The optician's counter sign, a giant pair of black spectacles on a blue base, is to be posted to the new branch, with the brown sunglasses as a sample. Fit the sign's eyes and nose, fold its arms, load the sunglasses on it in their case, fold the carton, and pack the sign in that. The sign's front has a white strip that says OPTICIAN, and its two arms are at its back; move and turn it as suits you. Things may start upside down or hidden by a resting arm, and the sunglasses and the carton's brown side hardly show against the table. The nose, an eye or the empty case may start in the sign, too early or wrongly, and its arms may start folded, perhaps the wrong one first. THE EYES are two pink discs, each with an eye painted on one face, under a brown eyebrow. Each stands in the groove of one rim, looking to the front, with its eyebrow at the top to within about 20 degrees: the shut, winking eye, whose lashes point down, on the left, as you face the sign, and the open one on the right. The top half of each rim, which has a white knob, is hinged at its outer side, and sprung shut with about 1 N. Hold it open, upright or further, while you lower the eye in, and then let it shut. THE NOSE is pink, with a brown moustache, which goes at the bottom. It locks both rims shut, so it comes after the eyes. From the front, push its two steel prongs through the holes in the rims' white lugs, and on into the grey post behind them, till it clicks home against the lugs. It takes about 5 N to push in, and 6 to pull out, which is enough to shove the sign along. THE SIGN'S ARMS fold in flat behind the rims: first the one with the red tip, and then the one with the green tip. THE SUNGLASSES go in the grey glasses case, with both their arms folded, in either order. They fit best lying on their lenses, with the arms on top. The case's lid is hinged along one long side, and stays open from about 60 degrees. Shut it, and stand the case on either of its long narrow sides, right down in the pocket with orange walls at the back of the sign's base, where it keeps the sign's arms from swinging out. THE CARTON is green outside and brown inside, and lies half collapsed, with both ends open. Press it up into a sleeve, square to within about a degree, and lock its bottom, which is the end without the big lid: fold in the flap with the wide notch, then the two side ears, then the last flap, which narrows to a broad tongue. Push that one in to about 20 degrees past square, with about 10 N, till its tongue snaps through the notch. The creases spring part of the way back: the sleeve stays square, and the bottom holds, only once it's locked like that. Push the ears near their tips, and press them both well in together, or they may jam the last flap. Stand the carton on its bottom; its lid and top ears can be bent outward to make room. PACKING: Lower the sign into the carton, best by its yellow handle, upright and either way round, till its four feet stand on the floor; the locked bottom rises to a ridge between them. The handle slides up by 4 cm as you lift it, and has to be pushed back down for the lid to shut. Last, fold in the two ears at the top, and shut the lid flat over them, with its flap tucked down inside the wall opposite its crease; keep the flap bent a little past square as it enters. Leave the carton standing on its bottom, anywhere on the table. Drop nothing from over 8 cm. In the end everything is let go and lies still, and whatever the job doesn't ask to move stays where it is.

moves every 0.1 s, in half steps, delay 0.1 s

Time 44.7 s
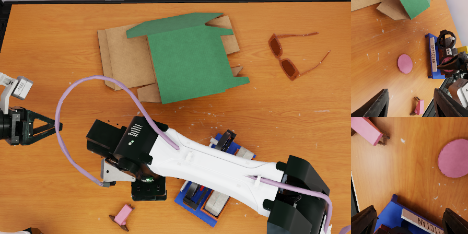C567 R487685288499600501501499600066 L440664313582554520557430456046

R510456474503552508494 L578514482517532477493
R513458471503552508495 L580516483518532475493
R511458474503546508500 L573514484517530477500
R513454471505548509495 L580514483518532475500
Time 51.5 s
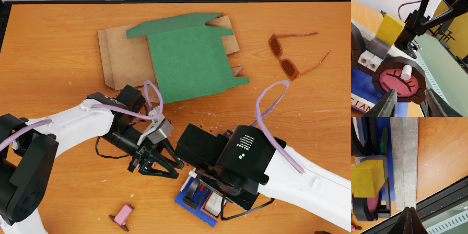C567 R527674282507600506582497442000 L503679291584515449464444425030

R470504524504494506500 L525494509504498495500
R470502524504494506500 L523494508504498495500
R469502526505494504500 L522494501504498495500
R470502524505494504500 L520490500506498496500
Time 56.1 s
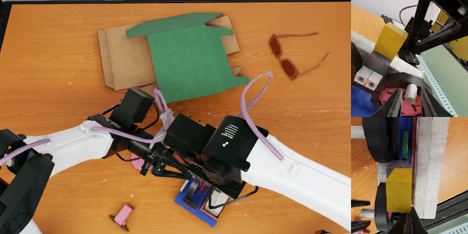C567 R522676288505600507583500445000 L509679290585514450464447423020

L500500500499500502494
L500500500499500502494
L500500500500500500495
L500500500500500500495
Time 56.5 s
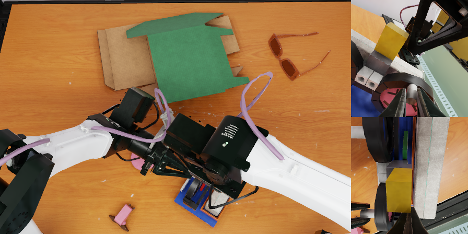C567 R522676288505600507583500445000 L509679291585515450465446423012

L500500500500500500495
L500500500500500500495
L500500500500500500507
hold
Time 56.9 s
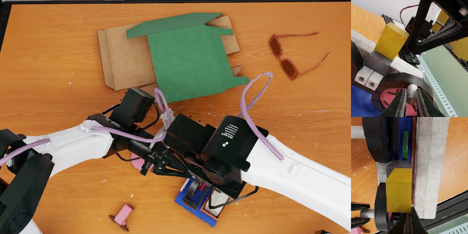C567 R522676288505600507583500445000 L509679291585515450465446423011

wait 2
L497496497506500496500
L496492494512502492500
L492484488526504485500
L488476482539504480500
L485474476548506475500
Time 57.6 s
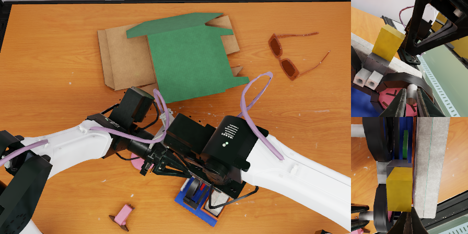C567 R522676288505600507583500445000 L509678290586515450463451421011

L482478472552506473500
L480484471552506473500
L478490471552506473500
L478494471552506471500
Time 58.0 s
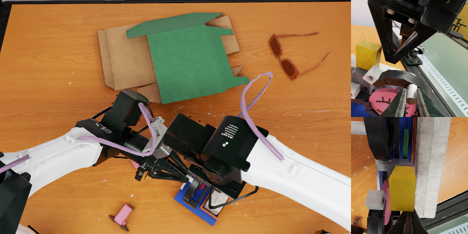C567 R522676288505600507583500445000 L507674286586516452456475414011

L480498471553508469500
L480502471553508469500
L481506470553508469500
L479508469551508468500
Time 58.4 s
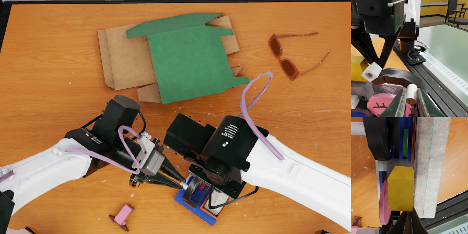C567 R522676288505600507583500445000 L504672282587517453452501412011

L480508467552510466500
L481512470549510467500
L482516470546510470500
L482520470541510472500
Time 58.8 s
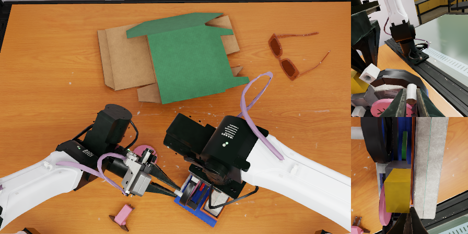C567 R522676288505600507583500445000 L501673279588516455452530417011

L481524470538510473500
L481528470535510476500
L482532470529510478500
L485530476520508485500
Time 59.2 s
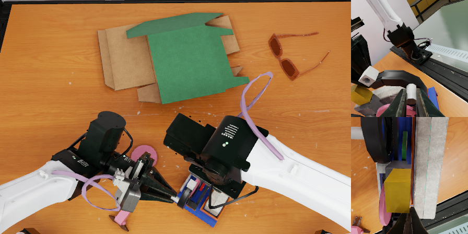C567 R522676288505600507583500445000 L499673276588514455455553428010

L486532478515506487500
L487536479513506490500
L486538478513506490500
L487538481510504491500
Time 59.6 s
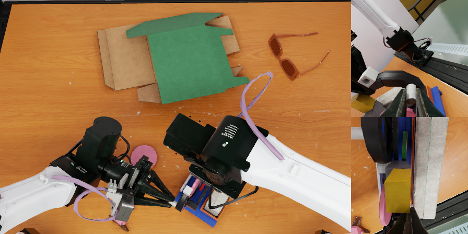C567 R522676288505600507583500445000 L498674274588512455459564436010

L487540479507504494500
L488538482
L492534488
L493534490493502506500
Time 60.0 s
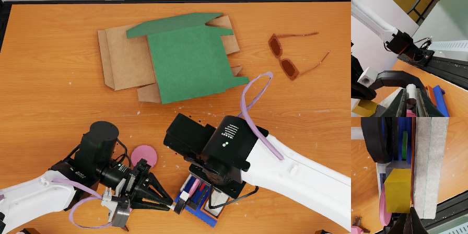C567 R522676288505600507583500445000 L497675273588510454462573443010

L491534490490502507500
L492534488488500508500
L491534490487500510500
L491534490485500509500
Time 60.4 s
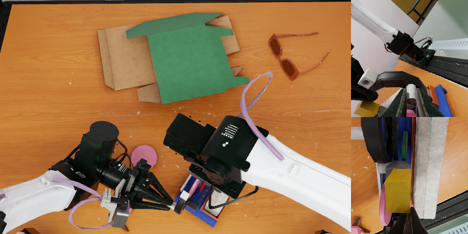C567 R522676288505600507583500445000 L498675273588510454463576446010

L493534490484500511500
L493534490484500511500
L492534488484500512500
L492534488484500512500
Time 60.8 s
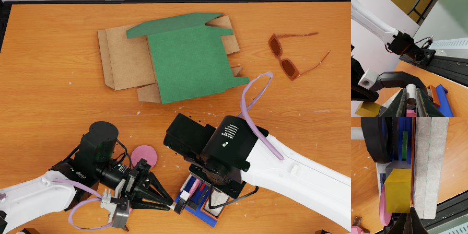C567 R522676288505600507583500445000 L498675273588509454464576446010

L491534490484500512500
L491534490484500512500
L493534490484500511500
L493532490484500511500
L494532493484500511500
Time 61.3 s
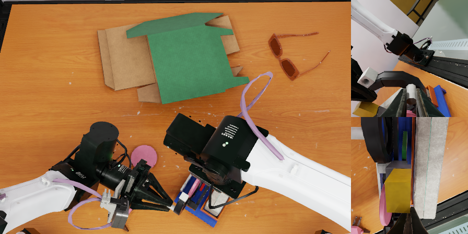C567 R522676288505600507583500445000 L497675273588509454463576446010

L493532490484500511500
L493532490484500511500
L493532490484498511500
L493532490484498511500
L493532490484498511500
L494532493484500511500
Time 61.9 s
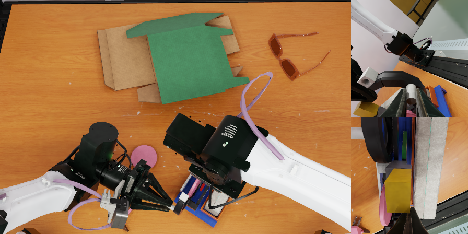C567 R522676288505600507583500445000 L497676273588509454464576446010

L494532493484500511500
L494532493484500511500
L494530493486500511500
L494530493486500511500
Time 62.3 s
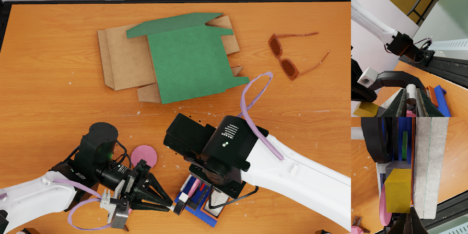C567 R522676288505600507583500445000 L497676272588509453464576446010

L494530493486498511500
L495528496486498511500
L497528497487498510500
L497528497487498510500
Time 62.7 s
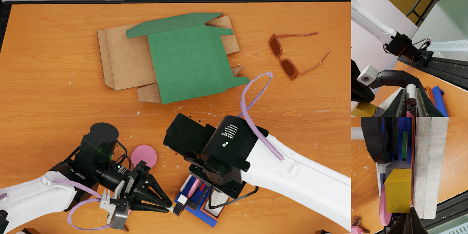C567 R522676288505600507583500445000 L497676272588509453463575445010

R495500498501500498506 L497526497489498510500
R487500494500500500506 L495528496486498511500
R473500492500500500510 L495528496486498511500
R465502489500500500509 L495528496486498511500
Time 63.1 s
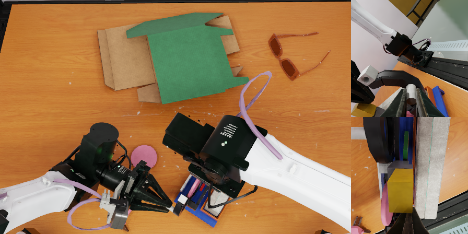C567 R521676288505600507583500445001 L497676272588509453463575445010

R470502489500500500506 L497526497487498510500
R475504491500502500510 L497526497489498510500
R477502497500504500510 L497526497489498510500
R474500499500504500506 L497526497489498510500
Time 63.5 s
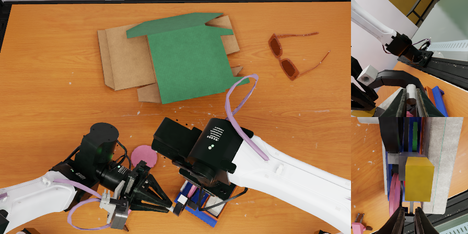C567 R517677287505600507584499446013 L497676272588509453463575445010

R474502499 L497526497489498510500
R484502497 L497526497489498510500
R486502496500502500505 L497526497489498510500
R485500495500502500505 L496526498490498509500
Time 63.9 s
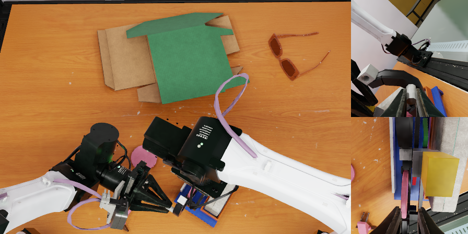C567 R513677288505600507584500446019 L497676272588509453462574445010

R484500497 L496526498490498509500
R486500496 L496526498490498509500
R493502495 L496526498490498509500
R499500493 L496526498490498509500
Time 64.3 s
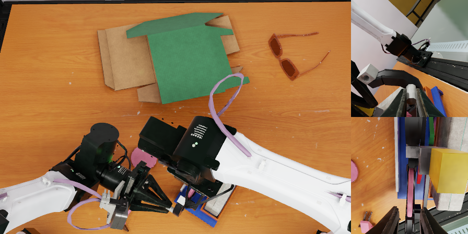C567 R511677288505600507584500446023 L497676272588509453462574445010

R499500493 L499524497490498509500
R499500493 L498522499492496508500
R499500493 L500518500495496507500
R499500493 L499514502497494507500
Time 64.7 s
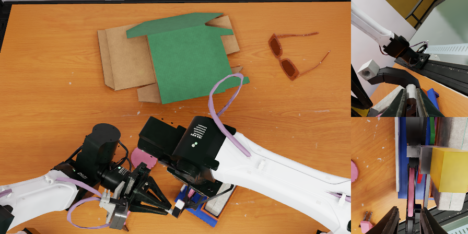C567 R511677288505600507584500445023 L496677271587508451461572443010

R500500496 L501512503497494507500
L500512504497494507500
L500512504497494507500
L500512504498494505500
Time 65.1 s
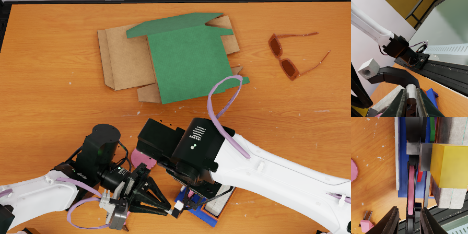C567 R511677287505600507584500445023 L496678271587508450461572443010

L501512503499494506500
L501512503499494506500
L500512504499494506500
L500512504499494506500
L502512505499494506500
L502510505499494506500
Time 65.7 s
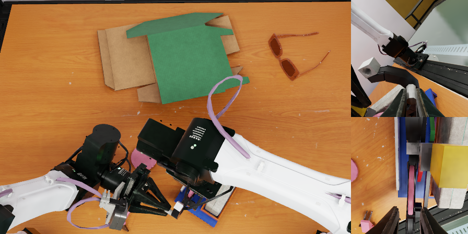C567 R511677287505600507584500445023 L496678271586508450460571442010

L502510505500494504500
L502510505500494504500
L502510505500494504500
R501508498 L502510505500494504500
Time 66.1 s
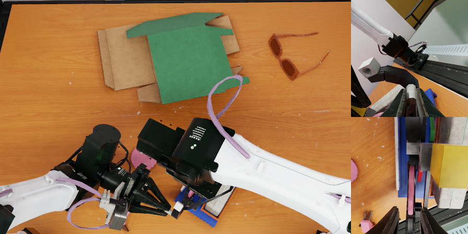C567 R511677287505600507584500445023 L496678271586508450460571442010

R501516498 L502510505500494504500
R502522496 L502510505499494506500
R502528496 L502510505499494506500
R504532495 L502510505499494506500
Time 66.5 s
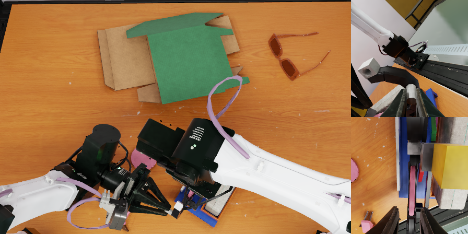C567 R511678287504600507583500445023 L496678271586508450460571442010

R502530495 L502510505499494506500
R504532495 L502510505500494504500
R502532496 L502510505500494504500
R502526496 L502510505500494504500
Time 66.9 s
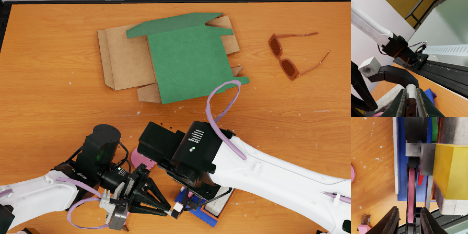C567 R511681287505600507583500445023 L496678271586508450460571442010

R502520496 L502510505500494504500
R504516495 L502510505500494504500
R505516493 L502510505500494504500
R507516494 L502510505499494506500
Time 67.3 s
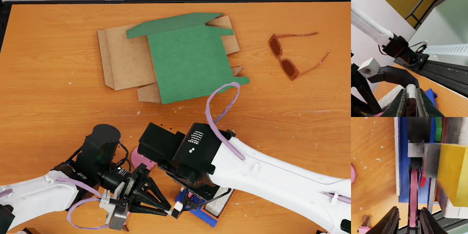C567 R510682288504600508583501445023 L496678271586508450460572442010

R507514494 L502510505499494506500
R507514494 L502512505499494506500
R507514494 L502510505499494506500
R507514494 L502510505500494504500
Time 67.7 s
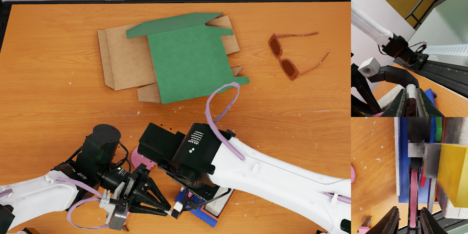C567 R510682288504600508583501445023 L496678271586508450460571442010

R507514494 L502510505500494504500
R505512493 L502510505500494504500
R502508496 L502510505500494504500
R501502498 L502510505499494506500
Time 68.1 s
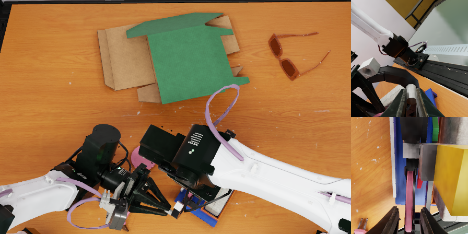C567 R511684287505600507583500445023 L496678271586508450460571442010

L502510505499494506500
L502510505499494506500
L502510505500494504500
L502510505500494504500
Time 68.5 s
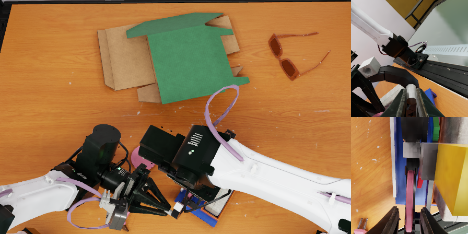C567 R511684287505600507583500445023 L496678271586508450460571442010

R501502498500500500494 L502510505500494504500
R501502498500500500494 L502510505500494504500
R500500500500500500488 L502510505500494504500
R498498499502500501490 L502510505500494504500
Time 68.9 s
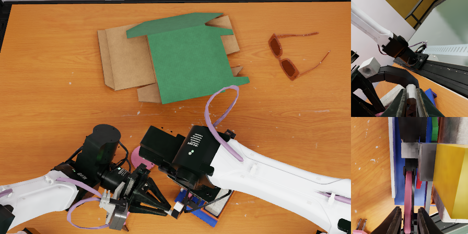C567 R511684287505600507583499445017 L496678271586508450460571442010

R498498499502500501491 L502510505500494504500
R498498499502500501494 L502510505500494504500
R500498500500500500495 L502510505500494504500
R500498500500500500495 L502508505500494504500
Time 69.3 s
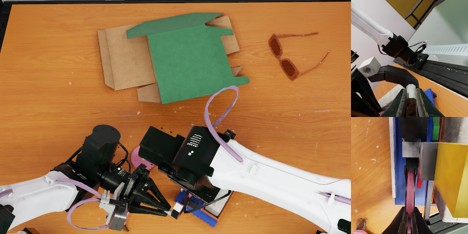C567 R511684287505600507583500445006 L496678270587508451460571442010

R500498500500500500495 L503506508500494504500
R500498500500500500504 L503506508500496504500
L503504508500496504500
L503504508501496503500
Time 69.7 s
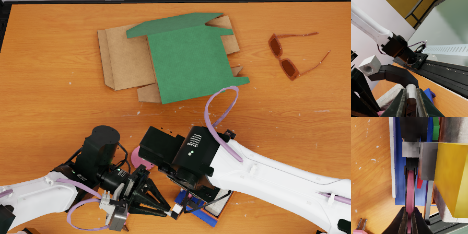C567 R511684287505600507583500445006 L496678270587508451460571442010

L505504509
L505502509504496502500
L505502509504496502500
L505504509504496502500
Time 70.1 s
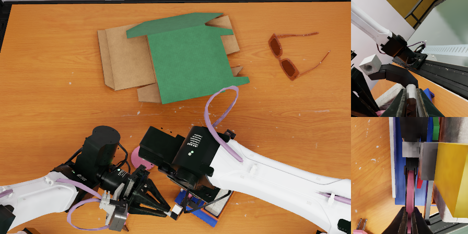C567 R511684287505600507583500445006 L496679270587508451460570441010

L505504509504496502500
L505504509
L505504509504496502500
L505504509504496502500
L503502508
L503502508
R499494502 L503502508
R499490502 L503502508
R499480502 L503502508
R499472502 L503502508
R499464502 L503502508
R500462500 L504502506
R500460500 L504500506
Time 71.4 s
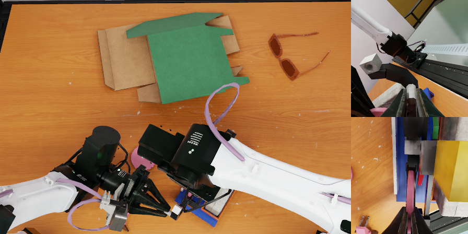C567 R511681287505600507583500445006 L496679270587509451460570441010

R501460498 L504500506
R500458496 L504500506
R501456492 L504500506
R504456486 L502498505
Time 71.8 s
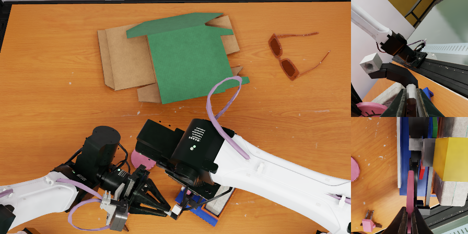C567 R510676287504600508583501445006 L496679270587509451460570441010

R510460483 L502498505
R522472475500500500500 L502498505
R530476472503500503500 L502498505
R528478477504500506500 L502498505
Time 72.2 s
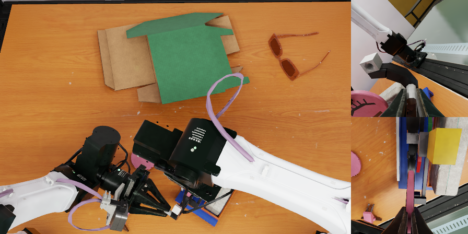C567 R510672285504600508584501445006 L496679270587509451460570441010

R532484477505502509500 L502498505
R530490482507502510500 L502498505
R527498484508502508500 L502498505
R521496487509500510500 L502498505
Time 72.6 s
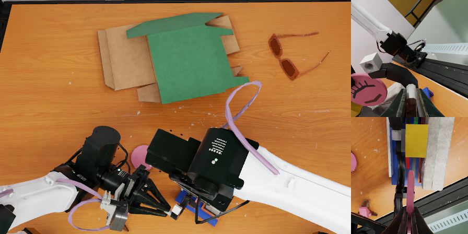C567 R514670281502600509584503445006 L496679270587509451460570441010

R511494494509500510500 L503498503
R512496497509502510500 L503498503
R512498497509502510500 L503498503
R513498495509502510500 L502498505
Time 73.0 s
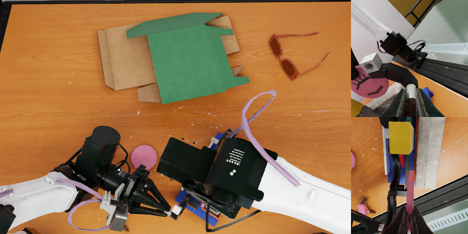C567 R518669279498599511583508445006 L496679270587509451460570441010

R508496497508500508500 L502498505
R501496503508500508500 L502498505
R498500505507500505500 L502498505
R499502506 L502498505
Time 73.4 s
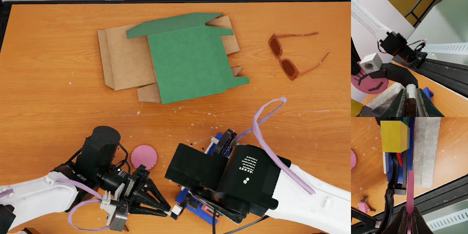C567 R519669278495599513583511446006 L496679270587509451460570441010

R500500504 L502498505
R502500505 L503498503
R503500503 L503498503
R503498503 L503498503
R503498503 L502498505
R502498505 L502498505
R502498505 L502498505
R502498505 L502498505
R502498505 L502498505
R502498505 L503498503
R502498505 L503498503
L503498503
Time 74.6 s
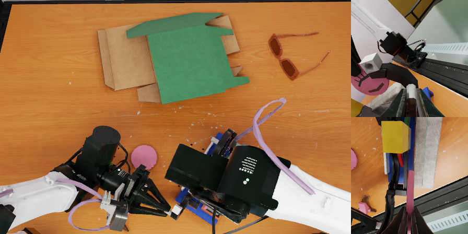C567 R519669278494599514583512446006 L496679270587509451460570441010

L502498505
L502498505
L502498505
L503498503
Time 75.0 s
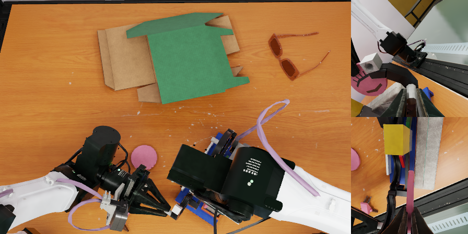C567 R519669278493599515583514446006 L496679270587509451460570441010

L503498503
L503498503
L502498505
L502498505
L502498505
L502498505
L502498505499498502514
L504498506499498502508
L505486504488498508507
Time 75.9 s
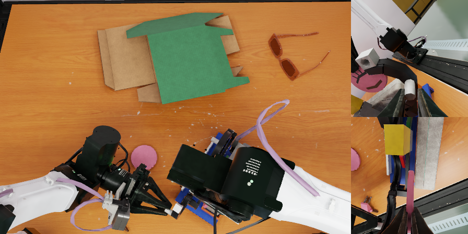C567 R519669278493599515583514446006 L497681272588512455460570441018

L501472498474504508500
L502458496459506513500
L504448500452506514500
L505446498450506515500
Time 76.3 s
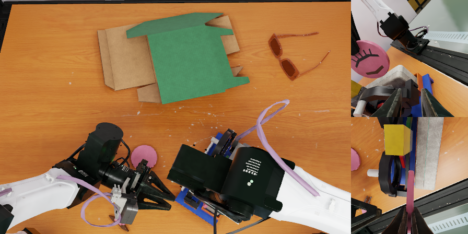C567 R519669278493599515583514446006 L498682275590517459458563435020

L507448499444506517500
L506454501443506516500
L508456501440504517500
L509466504440504517500
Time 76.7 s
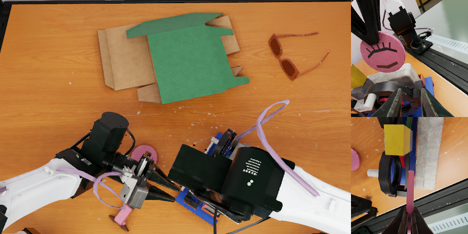C567 R519669278493599515583514446006 L501678279589520460455541421020

L512472503437504518500
L513476506438506516500
L513476506438506516500
L506474507444506512500
